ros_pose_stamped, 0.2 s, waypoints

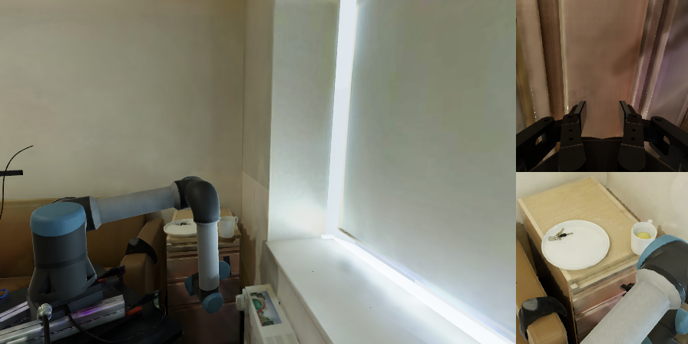R 653 133 -137, 44 81 -39, -17 -35 -92, 39. Camera -208 -836 540, 79 60 -13, 60 -80 2
pose: {position: {x: 0.6526, y: 0.1327, z: -0.1370}, orientation: {x: -0.808, y: 0.199, z: -0.138, w: 0.537}}
gripper: {position: 0.0385}

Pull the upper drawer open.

pose: {position: {x: 0.6735, y: 0.1193, z: -0.1085}, orientation: {x: -0.778, y: 0.229, z: -0.164, w: 0.561}}
